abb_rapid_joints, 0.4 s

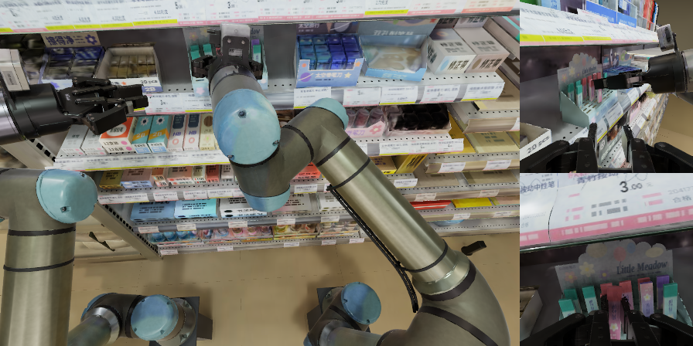R joints 132 -100 77 -138 -122 -159, 404 41 1319, 95 13 -28, 9 -98 -16, 16. L joints 83 -122 90 -124 -140 -161, 297 197 1317, 48 -84 -26, -87 -50 1, 30. Camera -92 -3 1625, 56 -3 -83, -6 -100 -1
T_ROB_R: MoveAbsJ [132.1,-100.3,77.0,-138.1,-122.3,-159.5], vmax, fine, tool0;
T_ROB_R: g_MoveTo 15.7;
T_ROB_L: MoveAbsJ [83.1,-121.7,89.5,-124.3,-140.3,-160.6], vmax, fine, tool0;
T_ROB_L: g_MoveTo 30.5;

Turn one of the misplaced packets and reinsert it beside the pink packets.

T_ROB_R: MoveAbsJ [134.8,-100.2,81.7,-148.8,-126.8,-169.0], vmax, fine, tool0;
T_ROB_R: g_MoveTo 0.1;
T_ROB_L: g_MoveTo 30.1;
